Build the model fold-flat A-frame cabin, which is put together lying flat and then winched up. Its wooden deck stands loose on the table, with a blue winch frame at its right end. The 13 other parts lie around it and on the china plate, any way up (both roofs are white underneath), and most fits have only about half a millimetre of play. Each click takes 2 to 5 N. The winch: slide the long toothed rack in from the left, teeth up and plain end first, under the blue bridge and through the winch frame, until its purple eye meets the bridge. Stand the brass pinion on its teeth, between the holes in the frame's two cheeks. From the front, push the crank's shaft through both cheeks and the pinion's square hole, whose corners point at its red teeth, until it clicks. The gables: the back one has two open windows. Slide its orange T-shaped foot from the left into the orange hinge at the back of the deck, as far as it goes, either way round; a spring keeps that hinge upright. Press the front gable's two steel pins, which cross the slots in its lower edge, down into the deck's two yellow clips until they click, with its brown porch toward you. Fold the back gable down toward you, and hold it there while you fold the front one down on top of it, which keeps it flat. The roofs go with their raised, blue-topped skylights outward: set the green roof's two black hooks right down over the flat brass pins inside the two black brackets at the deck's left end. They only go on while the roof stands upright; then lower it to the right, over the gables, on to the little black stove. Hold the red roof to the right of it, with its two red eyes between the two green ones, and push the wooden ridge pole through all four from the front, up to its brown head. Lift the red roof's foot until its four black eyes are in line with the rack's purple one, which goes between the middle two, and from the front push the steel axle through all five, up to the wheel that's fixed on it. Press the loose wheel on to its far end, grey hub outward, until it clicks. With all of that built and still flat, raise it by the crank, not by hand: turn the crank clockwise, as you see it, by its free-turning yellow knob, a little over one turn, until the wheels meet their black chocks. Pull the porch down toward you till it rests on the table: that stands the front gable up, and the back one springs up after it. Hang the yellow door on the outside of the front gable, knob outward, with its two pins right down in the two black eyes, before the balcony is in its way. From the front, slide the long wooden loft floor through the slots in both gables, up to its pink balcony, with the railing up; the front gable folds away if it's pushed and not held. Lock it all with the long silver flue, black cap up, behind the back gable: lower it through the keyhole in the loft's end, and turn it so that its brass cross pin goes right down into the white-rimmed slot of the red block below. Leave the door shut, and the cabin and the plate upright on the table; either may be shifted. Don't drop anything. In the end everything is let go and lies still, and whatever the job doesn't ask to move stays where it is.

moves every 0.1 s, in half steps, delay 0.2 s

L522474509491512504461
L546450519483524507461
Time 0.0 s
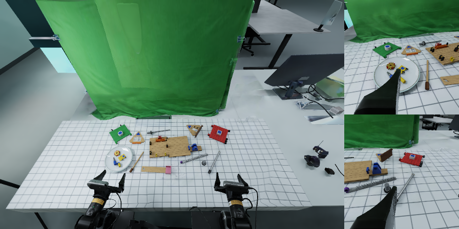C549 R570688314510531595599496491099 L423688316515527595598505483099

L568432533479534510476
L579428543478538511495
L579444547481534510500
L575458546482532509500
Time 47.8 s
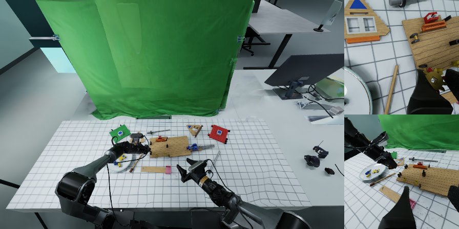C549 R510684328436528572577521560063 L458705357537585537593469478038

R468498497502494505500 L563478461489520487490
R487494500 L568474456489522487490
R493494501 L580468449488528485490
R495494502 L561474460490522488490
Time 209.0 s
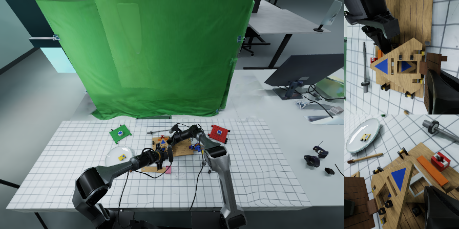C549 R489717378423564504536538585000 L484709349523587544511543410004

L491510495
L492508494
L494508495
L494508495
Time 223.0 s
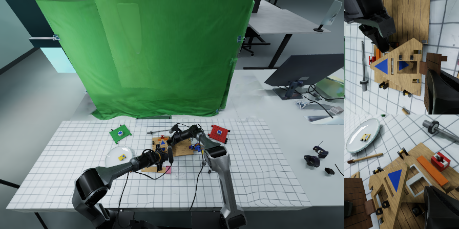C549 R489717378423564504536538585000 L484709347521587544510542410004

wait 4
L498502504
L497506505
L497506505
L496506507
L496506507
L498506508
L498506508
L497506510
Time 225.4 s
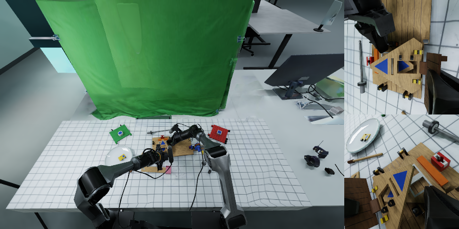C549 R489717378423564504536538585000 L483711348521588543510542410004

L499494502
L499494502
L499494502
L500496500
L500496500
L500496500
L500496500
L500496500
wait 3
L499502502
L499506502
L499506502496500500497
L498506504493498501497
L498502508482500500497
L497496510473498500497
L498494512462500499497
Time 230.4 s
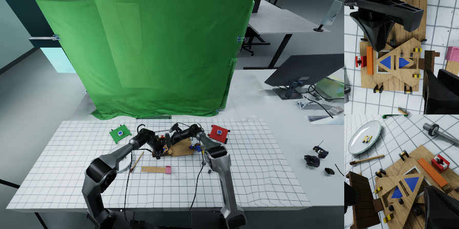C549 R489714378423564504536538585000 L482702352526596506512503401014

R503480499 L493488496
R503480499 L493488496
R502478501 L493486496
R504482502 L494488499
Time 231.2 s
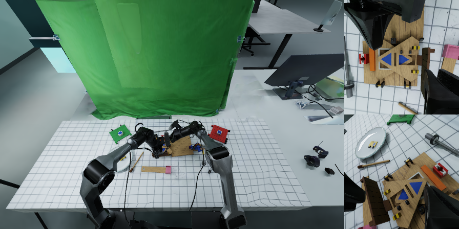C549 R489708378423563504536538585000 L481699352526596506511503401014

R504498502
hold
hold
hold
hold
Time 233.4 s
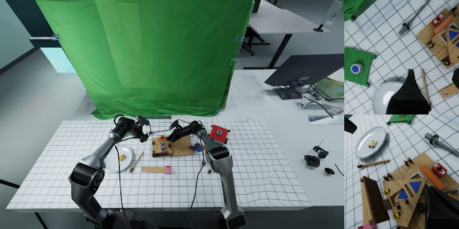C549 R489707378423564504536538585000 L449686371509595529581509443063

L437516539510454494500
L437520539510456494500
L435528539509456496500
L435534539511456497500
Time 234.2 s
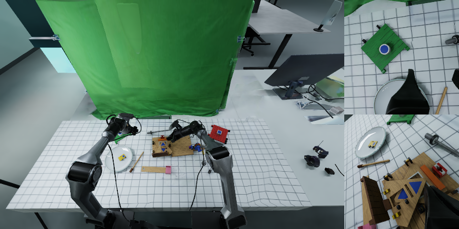C549 R489707378423564504536538585000 L427690382494591541599509493063

L451542529509472496500
L455546526507474495500
L454550528507474495500
L455552526507476495500
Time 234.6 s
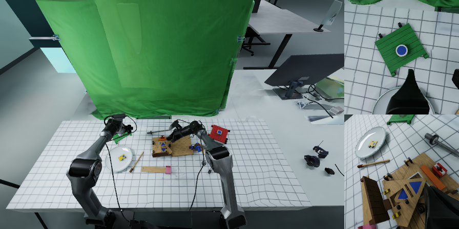C549 R489707378423564504536538585000 L416695387487589544598506517063

L459552522506480497500
L468548519506484497500
L476542517505488498500
L481538515504492497500
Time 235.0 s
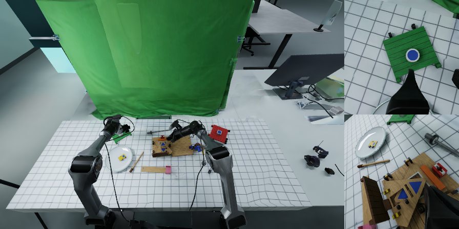C549 R489707378423564504536538585000 L408701391483588545595503531063

L485534512503494499500
L488532510503496499500
L489530508503496499500
L489530508501496498500
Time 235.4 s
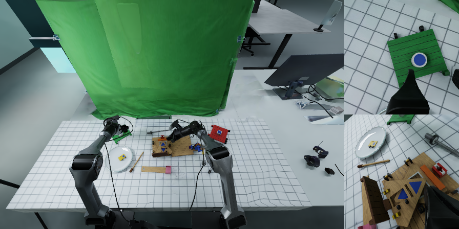C549 R489707378423564504536538585000 L405705392481587546593501537063

L489530508501496498500
L492528507
L496520507
L500516504
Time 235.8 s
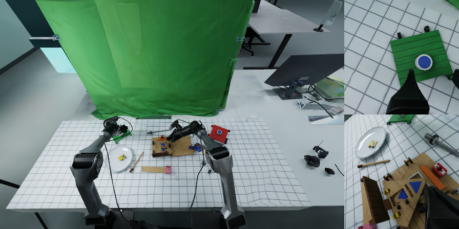C549 R489707378423564504536538585000 L403708393480587546592500540063

L502516505
L503516504
L503516504
L501512503
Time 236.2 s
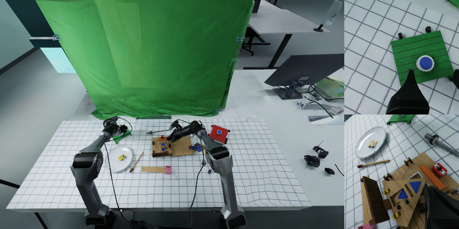C549 R489707378423564504536538585000 L402708393480586546591500541063

L502508501
L500504500
hold
hold
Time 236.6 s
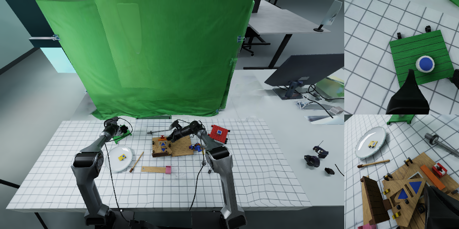C549 R489707378423564504536538585000 L402710394480586546592500540063

hold
L495516509500500500487
L494526517500500500487
L491530522502500501493
L493518521
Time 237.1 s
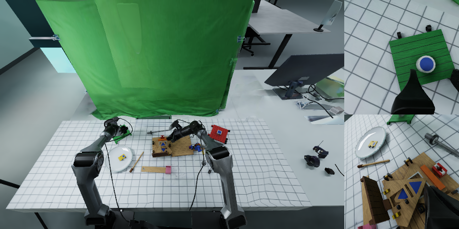C549 R489707378423564504536538585000 L402712394480587546592500540054

L493508521
L494504520
L495506518
L497504514
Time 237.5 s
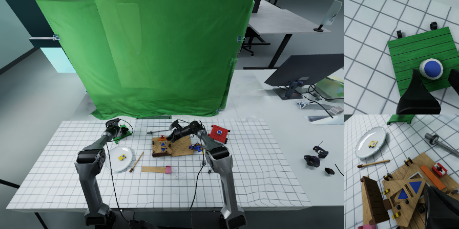C549 R489707378423564504536538585000 L401717396480587545592501539051

L497504514
L496504516
L496504516
L497500514
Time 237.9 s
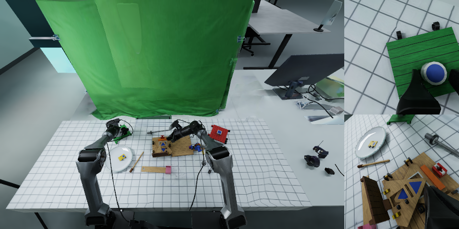C549 R489707378423564504536538585000 L400719397480587545592500539051

L499496511
L498492508
L498490508
L499492506
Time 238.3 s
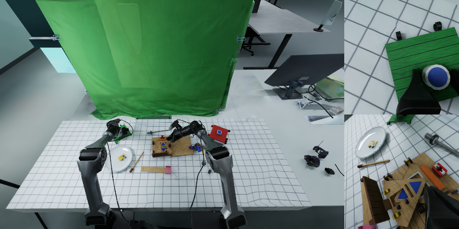C549 R489707378423564504536538585000 L400720398480587546592500539051

L501492507
L501492507
L500494504
hold
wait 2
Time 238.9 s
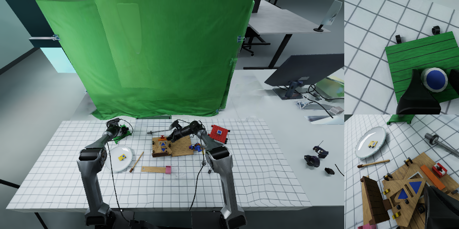C549 R489707378423564504536538585000 L400719399480586547592500540051

L501500498500500500460
L500500500500500500460
L500500500500500500465
L500500500500500500467
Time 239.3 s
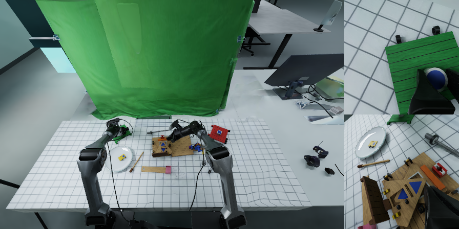C549 R489707378423564504536538585000 L400719399480586547592500540035

L500500500500500500467
L500500500500500500467
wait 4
L504478497
L506454497
L514442485498494490490
L523430478498488483490
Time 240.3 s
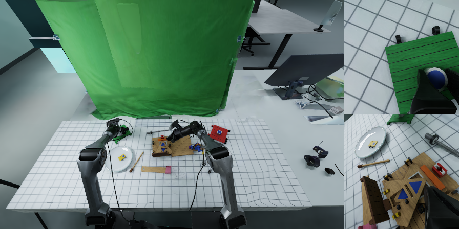C549 R489707378423564504536538585000 L400719399480586546592500540034

L535434466494482472490
L546444459493478465490
L557452455492478460490
L561456455490478459490
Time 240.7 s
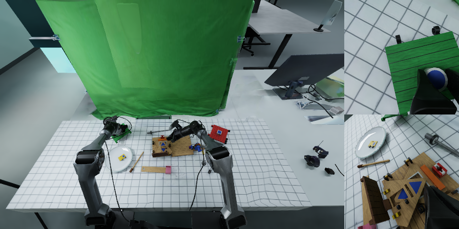C549 R489707378423564504536538585000 L403710396485589543588492547034

L566460455491480457490
L568462456491480457490
L571462458491480457490
L572466456489480456490
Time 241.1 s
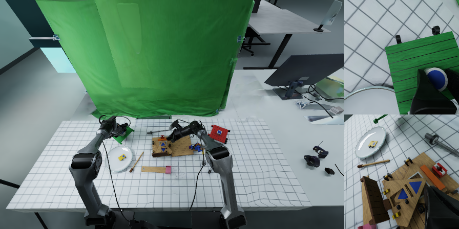C549 R489707378423564504536538585000 L411704390499593538577476559034

L574468457487482455490
L576470458487484455490
L576470458485484454490
L574472457484484456490
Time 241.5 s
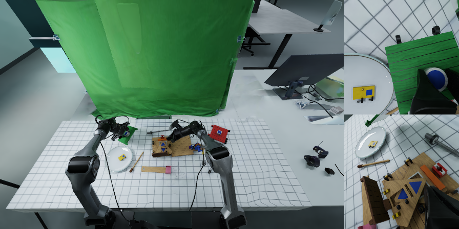C549 R489707378423564504536538585000 L421699384516592534562463569034

L573472459484484456490
L572472461484484456490
L574472462483486455490
L573472463483486455490
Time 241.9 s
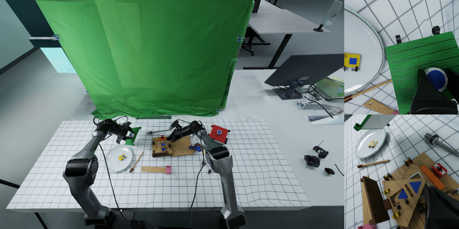C549 R489707378423564504536538585000 L431696379534589531544456578034

L573474463481488454490
L571474462481488454490
L570474464481488454490
L568474468481488454490
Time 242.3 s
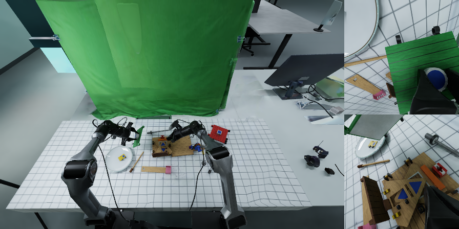C549 R489707378423564504536538585000 L441693375551582528525455586034

L567476471481490454490
L567478471481492454490
L563480474482492452490
L560482475484494453490
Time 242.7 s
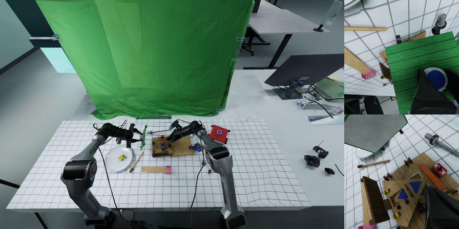C549 R489707378423564504536538585000 L450691372566571525507461592034

L546486481488498467490
L541492485489498469490
L539498486491498470490
L535500484491500473490
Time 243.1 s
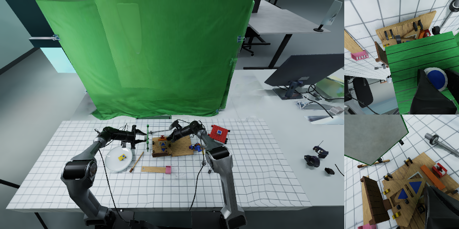C549 R489707378423564504536538585000 L456689370577558526493468594034

L527504487495502479490
L522506489497504487490
L519510490498506490490
L516510490497506492490
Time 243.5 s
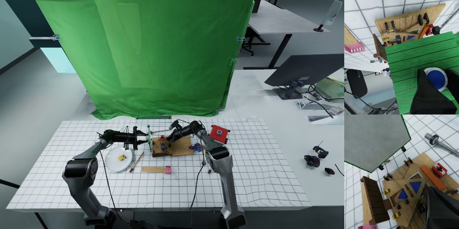C549 R489707378423564504536538585000 L459691370582552526487472595034

L516510490497504492490
L516504490499504493490
L514500489499504493490
L514496491499504493490
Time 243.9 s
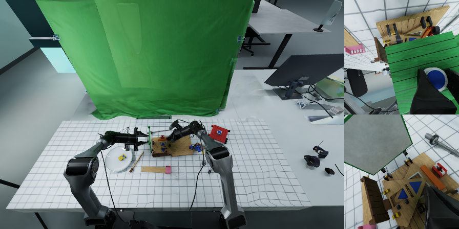C549 R489707378423564504536538585000 L459693369582551526487473595034

L514496491498504495490
L514496491498504495490
L514496491498504495490
L511496492500504496490
L508496493
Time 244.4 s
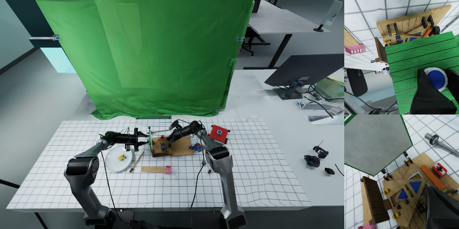C549 R489707378423564504536538585000 L460694369583550526487473595034

L505498494
L504498497
hold
hold
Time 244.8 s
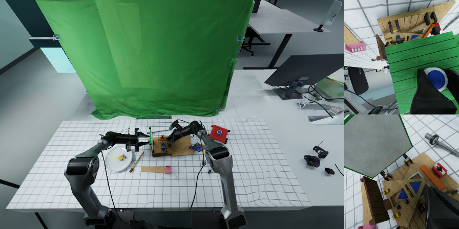C549 R489707378423564504536538585000 L461693368584549525487473596034

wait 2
L500504500
L500508500
L500510500
L500512500
L499508502
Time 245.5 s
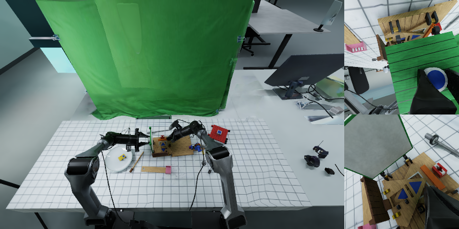C549 R489707378423564504536538585000 L461694368584548524488473596034

L499506502
hold
hold
hold
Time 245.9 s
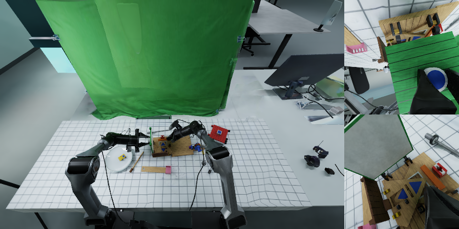C549 R489707378423564504536538585000 L461695368584548524488473596034

L499504502
L499506502
L499508502
L499508502
L498508504
L496508503
L496512503
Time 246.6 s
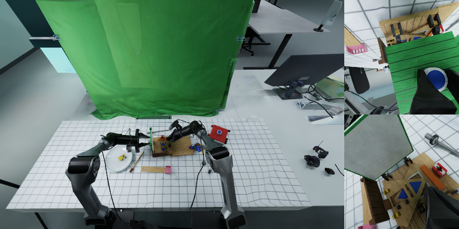C549 R489707378423564504536538585000 L462695368585548524488474596034

L496514503
L496516503
L496516503
L497520501
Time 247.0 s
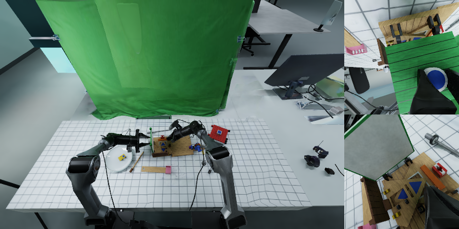C549 R489707378423564504536538585000 L462696368585547524488473596034

L496522500
L495520502
L493520501
L493518501
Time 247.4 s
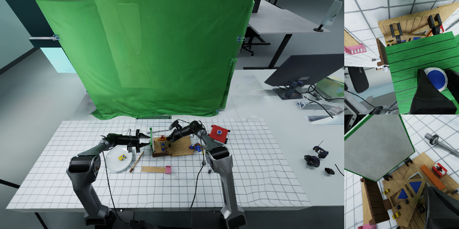C549 R489707378423564504536538585000 L462696368585546524487473596034

L493518501
L493518501
L493518501
L493518501
L493516501
L493514501
L494514499
L496512500
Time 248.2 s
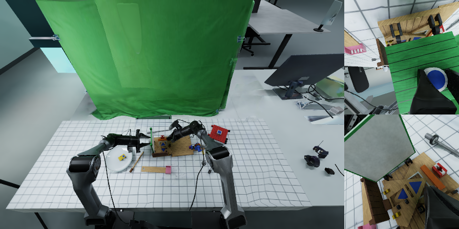C549 R489707378423564504536538585000 L462696369585546524487473596034

L496510500
L496510500
L496510500
L498508499
L498508499
L498510499
L496508500
L496508500
L498508499
L498508499
L498508499
L496504498
L496502498
L496498498
L496496498
L496494498
L496492498
L496490498
L494488499
L494488499
L494490499
L495490497
L495490497
L495490497
L492490498
L492490498
L495492497
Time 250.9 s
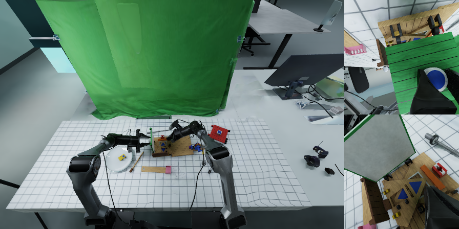C549 R489707378423564504536538585000 L462696369585547524488473596034

L495492497
L496494498
L498494499
L498494499
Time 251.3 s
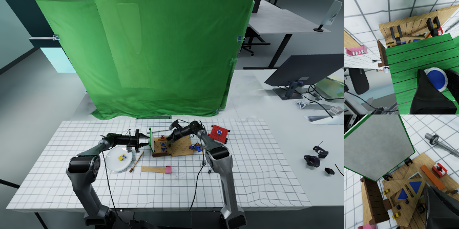C549 R489707378423564504536538585000 L461696368584548524488473596034

L500496500
hold
L503496499
hold
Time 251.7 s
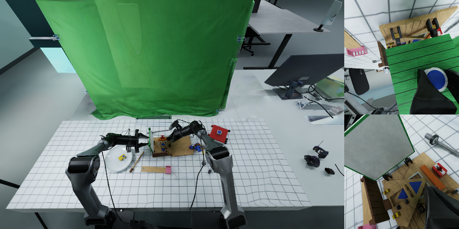C549 R489707378423564504536538585000 L460696368584548524488473596034

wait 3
L503494499
L504490500500498500490
L507490499501498507490
L509488500500498513490
L511490501499498515490
L512490504499498511490
L514492503501500507490
L516488504
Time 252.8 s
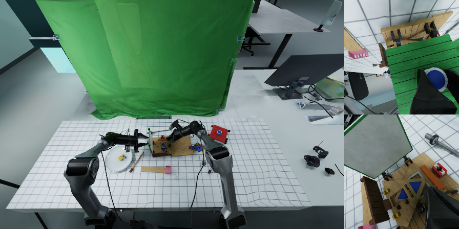C549 R489707378423564504536538585000 L459696368580554525488473596034

L519482503
L521480504
L521478504505504496490
L519480503
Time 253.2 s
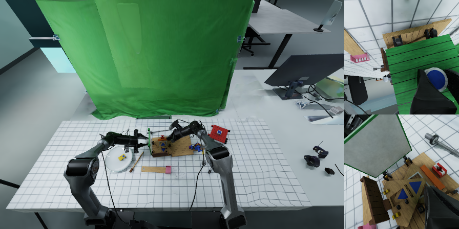C549 R489707378423564504536538585000 L458698368577558525488474596034

L514482503
L512484502
L512486502
L511486501
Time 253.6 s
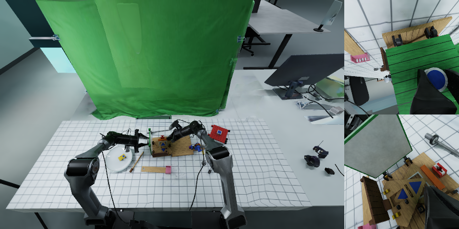C549 R489707378423564504536538585000 L459697368577558525490473596034

L508488502
L506490501
L504492500
L504492500
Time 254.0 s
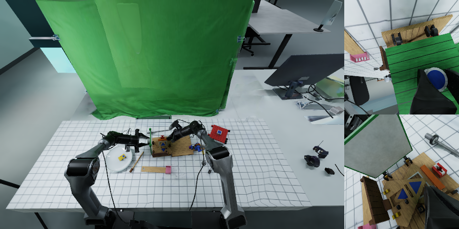C549 R489707378423564504536538585000 L460697368578558525490473596034

L497502501
L486516502497498505490
L484518501497496505490
L484516501497498505490
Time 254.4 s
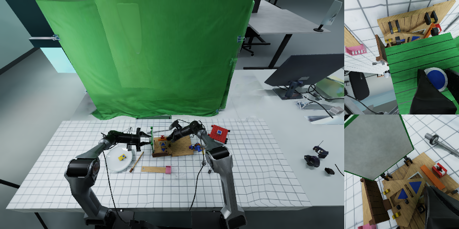C549 R489707378423564504536538585000 L463693368580554525489472595034

L487516500
L490512502
L493510501
L496508503
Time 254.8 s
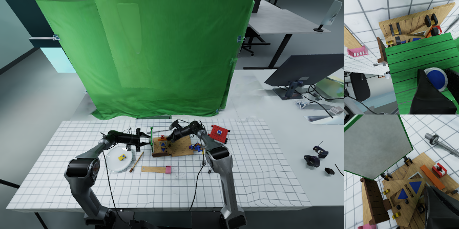C549 R489707378423564504536538585000 L462694368580555524491472595034

L497506501
L500504500
L500504500
hold
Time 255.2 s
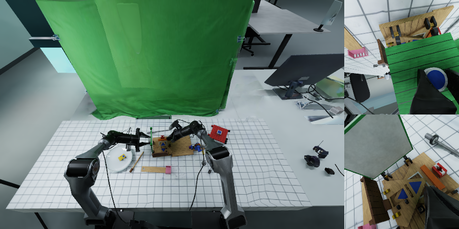C549 R489707378423564504536538585000 L462695368579556525490472595034

hold
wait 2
L497500501501498494490
L494500503502498488490
L495500504501498489490
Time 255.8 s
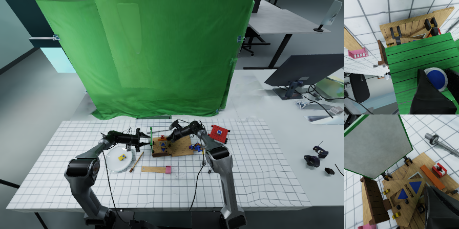C549 R489707378423564504536538585000 L461695368579556525490472596034

L499496502502500492490
L502494501
L504494502
L504494502
